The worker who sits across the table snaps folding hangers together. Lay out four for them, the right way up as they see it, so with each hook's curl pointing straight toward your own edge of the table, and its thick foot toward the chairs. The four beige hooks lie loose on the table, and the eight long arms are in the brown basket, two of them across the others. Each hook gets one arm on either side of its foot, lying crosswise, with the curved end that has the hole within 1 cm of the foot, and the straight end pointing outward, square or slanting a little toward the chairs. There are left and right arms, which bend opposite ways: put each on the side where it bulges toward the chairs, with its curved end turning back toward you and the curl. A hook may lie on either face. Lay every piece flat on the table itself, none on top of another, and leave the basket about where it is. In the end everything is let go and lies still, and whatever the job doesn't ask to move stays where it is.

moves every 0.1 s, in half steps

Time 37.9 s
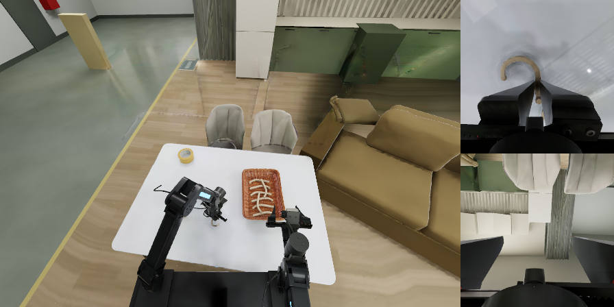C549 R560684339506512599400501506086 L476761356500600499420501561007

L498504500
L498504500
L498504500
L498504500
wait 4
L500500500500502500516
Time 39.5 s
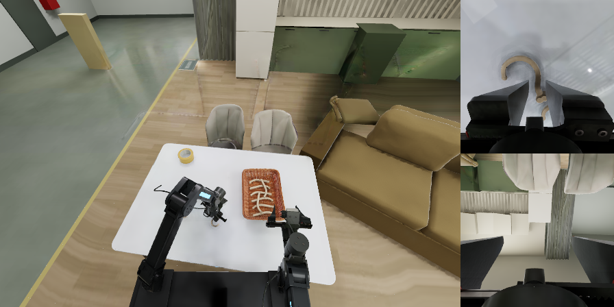C549 R560684339506512599400501506086 L475761356500600499421501562021

L482452506500504500500
L459452515500510500500
L435470519500514500500
L422484516498516501500
L452488509498514500500
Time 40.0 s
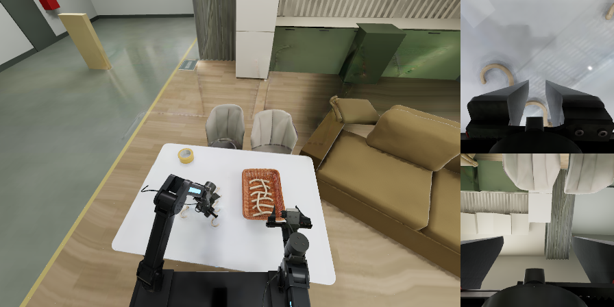C549 R560684339506512599400501506086 L463755360499600499425500566021

L455490514500514500500
L447494514500516498500
L427494519500516498500
L451494515500512498500
L457494516500514498500
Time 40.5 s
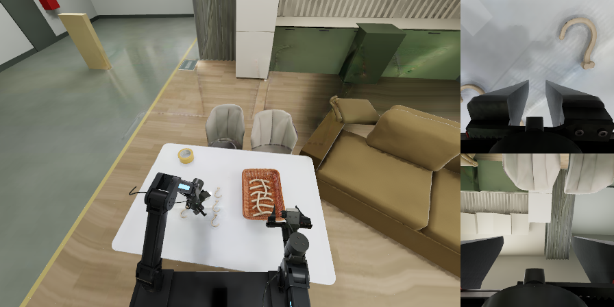C549 R560684339506512599400501506086 L450754363499600498431500572021

L451496516500516498500
L437496521500514498500
L452498517500512498500
L464504512499512498500
L472508505499512498500
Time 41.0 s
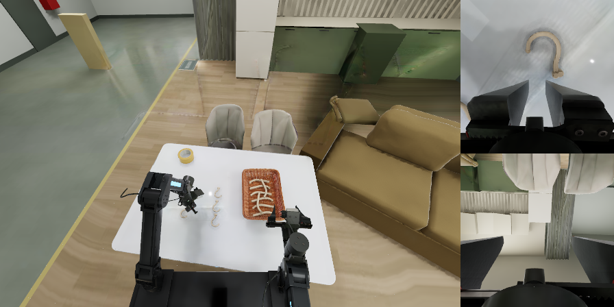C549 R560684339506512599400501506086 L438754368499600499437500577021

L472508503499510498500
L476506504499508498500
L482506506499508498500
L488504505499508498500
L491504502499506498500
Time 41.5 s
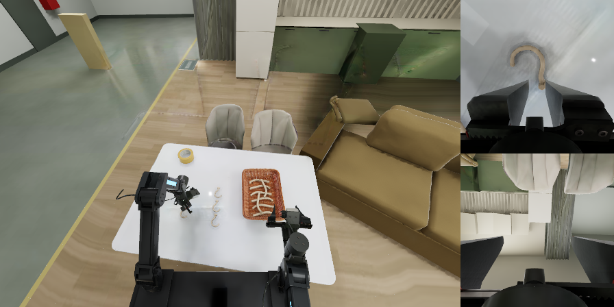C549 R560684339506512599400501506086 L432755369499600499440500580021

L490504500
L490504500499504498500
L491504502499506498500
L496502501
hold
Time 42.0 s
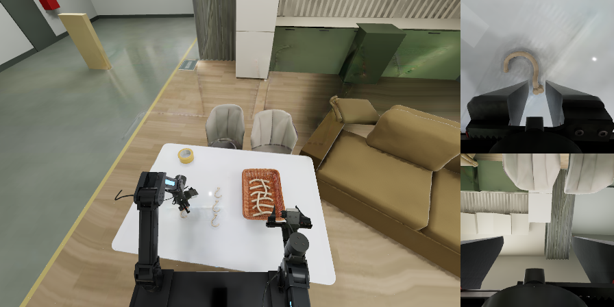C549 R560684339506512599400501506086 L430756370499600499442500581021

L505500497
L505500497
L505500497
L505500497
hold
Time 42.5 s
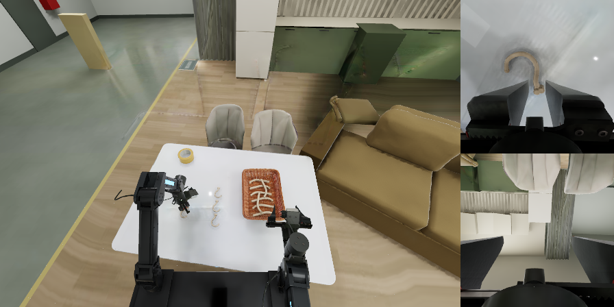C549 R560684339506512599400501506086 L430756370500600498442501582021

hold
hold
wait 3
L500506500502500500507
L500512502502500500507
L499516504
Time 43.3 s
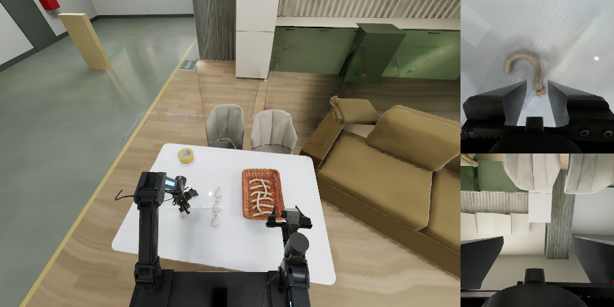C549 R560684339506512599400501506086 L430758369500600498442501582027

L499516504
L499516504
L499516506
L499516506
L500516506
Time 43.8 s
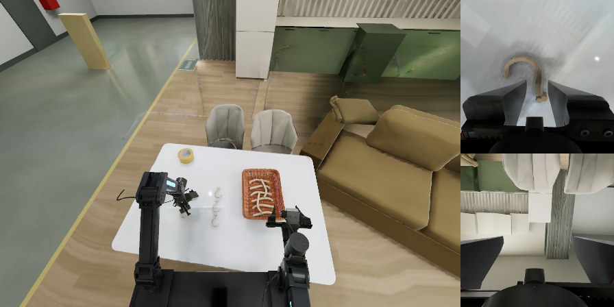C549 R560684339506512599400501506086 L430761369500600498442501582027

L499512504
L499506504
L499502504
hold
hold
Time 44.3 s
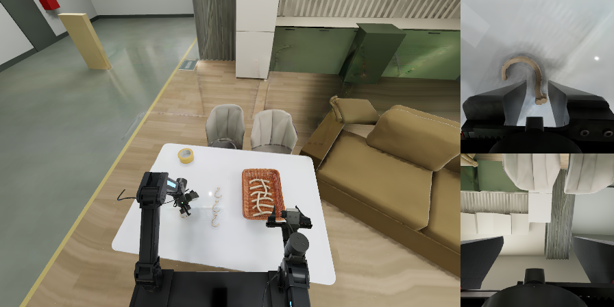C549 R560684339506512599400501506086 L430762369500600499442501582027

L500502502502500499472
L500500502500500498472
L500500498498500500485
L501500496498500500493
L500500498500500500493
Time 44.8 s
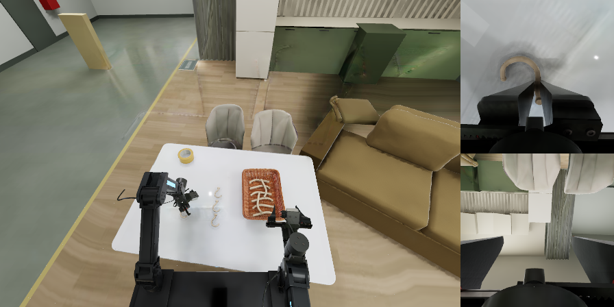C549 R560684339506512599400501506086 L430762370500600499442501582007

L500500500500500500493
L508478494500498500493
L516454487
L535452474500492500493
L549466467502488500493
L559480455502486500493
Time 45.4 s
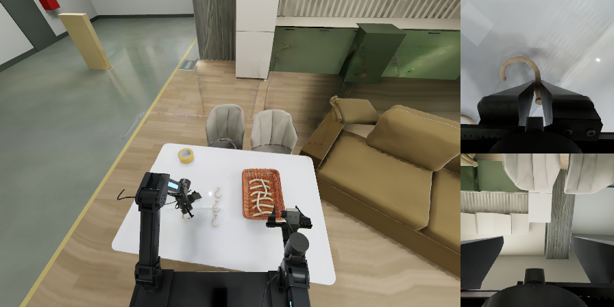C549 R560684339506512599400501506086 L437756362500600497440502580007

L536486478504488501493
L535490484506488500493
L544492474504486501493
L559490461504486501493
L540492481504490501493
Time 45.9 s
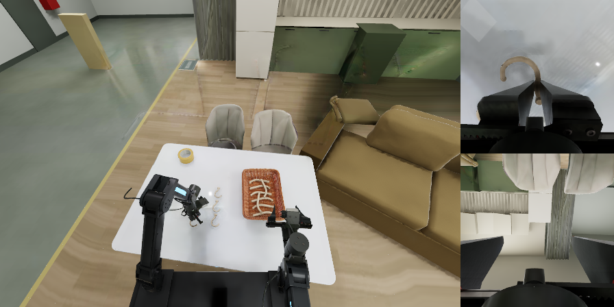C549 R560684339506512599400501506086 L449755353500600497435503576007

L535494484506488500493
L542494473506486501493
L559494461504486501493
L540494481504488501493
L535494484506486500493
